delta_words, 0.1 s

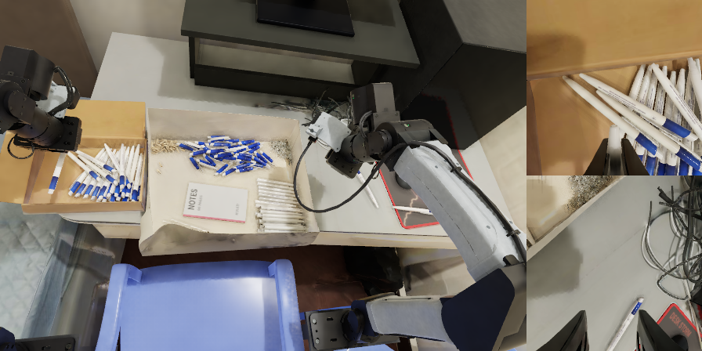R 271 554 378, 1 89 46, 47 -41 78, 33. L -311 603 369, -1 94 34, 100 1 0, 8. Camera 715, 16 87 47, 98 -18 0

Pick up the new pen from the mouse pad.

R right 57 down 38 near 8 tipnear 14 cw 16 tipleft 1 open 1 L left 52 down 3 away 14 tipaway 7 ccw 4 tipleft 11 close 8
